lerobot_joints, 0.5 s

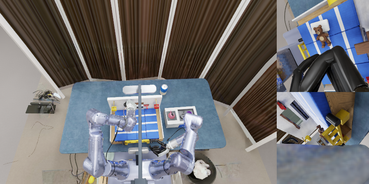R joints 69 -77 -39 -91 -132 67 -136, 184 -96 147, 64 74 -18, -60 35 -72, 38, tips -20 91 127, -33 122 145, -31 77 88, -46 80 76, -61 81 63. L joints -117 -60 -15 -106 -69 61 103, 387 74 269, -27 17 -95, 89 -34 -31, 11, tips 16 95 109, 40 109 135, 32 81 73, 48 82 65, 64 82 55. Camera -92 9 1389, 51 -2 -86, -3 -100 0
{"right_j1.pos": 68.6, "right_j2.pos": -76.8, "right_j3.pos": -38.5, "right_j4.pos": -90.6, "right_j5.pos": -131.6, "right_j6.pos": 66.5, "right_j7.pos": -136.4, "right_grip.pos": 36, "right_thumb_x.pos": -19.5, "right_thumb_y.pos": 90.5, "right_thumb_z.pos": 126.5, "right_index_x.pos": -32.8, "right_index_y.pos": 121.5, "right_index_z.pos": 145.4, "right_middle_x.pos": -30.9, "right_middle_y.pos": 77.4, "right_middle_z.pos": 88.1, "right_ring_x.pos": -46.2, "right_ring_y.pos": 79.6, "right_ring_z.pos": 75.6, "right_little_x.pos": -61.2, "right_little_y.pos": 81.2, "right_little_z.pos": 63.5, "left_j1.pos": -117.1, "left_j2.pos": -59.7, "left_j3.pos": -15.2, "left_j4.pos": -106.0, "left_j5.pos": -68.8, "left_j6.pos": 61.3, "left_j7.pos": 103.4, "left_grip.pos": 10, "left_thumb_x.pos": 16.0, "left_thumb_y.pos": 95.2, "left_thumb_z.pos": 108.9, "left_index_x.pos": 40.2, "left_index_y.pos": 109.2, "left_index_z.pos": 135.1, "left_middle_x.pos": 31.9, "left_middle_y.pos": 81.3, "left_middle_z.pos": 73.4, "left_ring_x.pos": 48.4, "left_ring_y.pos": 82.0, "left_ring_z.pos": 65.2, "left_little_x.pos": 64.3, "left_little_y.pos": 82.1, "left_little_z.pos": 55.4}

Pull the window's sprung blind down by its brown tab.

{"right_j1.pos": 68.0, "right_j2.pos": -86.8, "right_j3.pos": -37.8, "right_j4.pos": -57.3, "right_j5.pos": -136.1, "right_j6.pos": 100.5, "right_j7.pos": -105.8, "right_grip.pos": 35, "right_thumb_x.pos": -19.5, "right_thumb_y.pos": 90.5, "right_thumb_z.pos": 126.6, "right_index_x.pos": -32.8, "right_index_y.pos": 121.5, "right_index_z.pos": 145.4, "right_middle_x.pos": -30.8, "right_middle_y.pos": 77.5, "right_middle_z.pos": 88.0, "right_ring_x.pos": -46.2, "right_ring_y.pos": 79.6, "right_ring_z.pos": 75.6, "right_little_x.pos": -61.1, "right_little_y.pos": 81.3, "right_little_z.pos": 63.4, "left_j1.pos": -107.2, "left_j2.pos": -56.2, "left_j3.pos": -14.4, "left_j4.pos": -111.3, "left_j5.pos": -48.0, "left_j6.pos": 48.4, "left_j7.pos": 108.3, "left_grip.pos": 10, "left_thumb_x.pos": 16.0, "left_thumb_y.pos": 95.2, "left_thumb_z.pos": 108.9, "left_index_x.pos": 40.2, "left_index_y.pos": 109.2, "left_index_z.pos": 135.1, "left_middle_x.pos": 31.8, "left_middle_y.pos": 81.4, "left_middle_z.pos": 73.3, "left_ring_x.pos": 48.4, "left_ring_y.pos": 82.0, "left_ring_z.pos": 65.2, "left_little_x.pos": 64.3, "left_little_y.pos": 82.1, "left_little_z.pos": 55.4}
